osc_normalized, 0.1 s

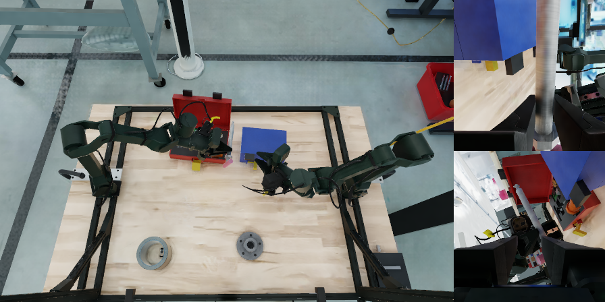R 68 -106 179, 66 73 -19, -37 9 -92, 28. L 107 -1 151, -8 -93 -36, -10 -35 93, 13. Camera -304 10 1007, 43 -1 -90, 0 -100 1

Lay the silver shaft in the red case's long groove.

[0.000, 0.000, 0.000, 0.000, 0.000, 0.000, 0.28, 0.044, 0.079, -0.041, 0.160, -0.180, -0.072, 1.00]
